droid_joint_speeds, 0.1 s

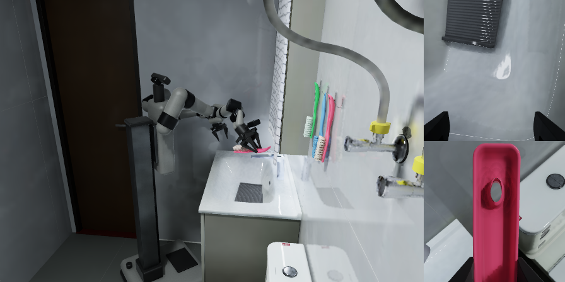R joints -57 -26 89 -132 -92 61 -47, 256 -573 329, 22 -75 -63, -98 -17 -14, 26. L joints -19 46 -27 -129 -20 4 -77, 465 22 161, 5 -55 -83, -76 52 -38, 54. Torso joints 686. Base. Camera -613 -1586 851, 49 80 -34, 85 -53 0

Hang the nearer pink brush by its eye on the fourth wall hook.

[0.00, 0.00, 0.00, 0.00, 0.00, 0.00, 0.00, 1.00, 0.00, 0.00, 0.00, 0.00, 0.00, 0.00, 0.00, 0.39, 0.000, -0.016, -0.048, -0.09]
